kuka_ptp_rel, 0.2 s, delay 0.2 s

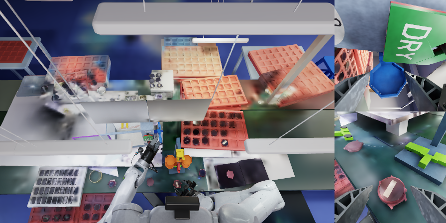R joints -45 -36 -37 -119 46 -11 -43, 205 -31 27, 55 58 -61, 73 -69 0, 61. L joints 109 -59 -74 -111 -119 9 -12, 431 93 234, 85 -51 9, -1 15 99, 57. Camera 30 56 1284, 49 0 -87, 1 -100 1

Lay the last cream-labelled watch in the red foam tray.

R: PTP_REL {A1 -0.26, A2 -0.62, A3 0.20, A4 0.70, A5 0.16, A6 -0.12, A7 -0.03}
R: GRIP(57.0)
L: PTP_REL {A1 0.01, A2 -0.05, A3 0.07, A4 -0.03, A5 0.06, A6 -0.07, A7 0.01}
L: GRIP(16.1)
